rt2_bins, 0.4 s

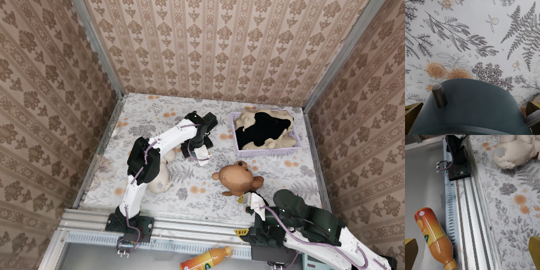R 30 -128 251, 4 83 -55, 98 -15 -15, 95. L 336 48 101, 2 1 -100, -51 86 0, 86. Camera -115 -4 962, 54 3 -84, 9 -100 1

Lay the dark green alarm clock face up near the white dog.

0 98 140 102 107 123 173 3 145 114 102 129 129 125 135
